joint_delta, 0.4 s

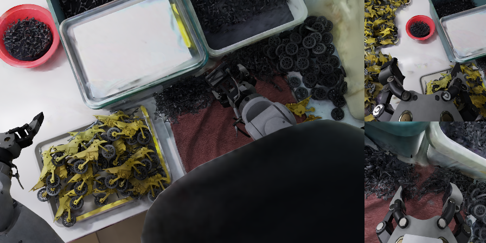R joints -99 -66 69 -115 -90 11 47, 387 -193 32, 73 5 -69, 29 -93 24, 99. L joints 83 -85 -118 -118 60 -35 -69, 457 348 211, 80 -22 -56, -27 -96 -1, 121. Camera 194 29 944, 14 -6 -99, -37 -93 0

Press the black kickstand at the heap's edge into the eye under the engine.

R504512501500511477498501
